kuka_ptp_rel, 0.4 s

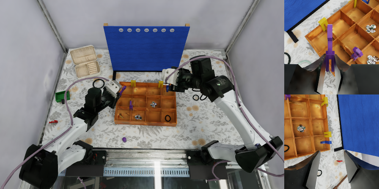R joints 28 71 78 -47 -21 -59, 290 -115 299, 47 65 -59, 84 -12 54, 48. L joints -24 58 26 10 15 13, 292 147 159, 74 -58 -35, -65 -74 -15, 17. Camera -176 25 981, 50 0 -87, 0 -100 0

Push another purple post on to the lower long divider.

R: PTP_REL {A1 6.57, A2 5.37, A3 4.28, A4 0.75, A5 -3.23, A6 -9.43}
R: GRIP(47.8)
L: PTP_REL {A1 -0.33, A2 0.46, A3 -0.94, A4 9.09, A5 6.97, A6 9.11}
L: GRIP(1.1)
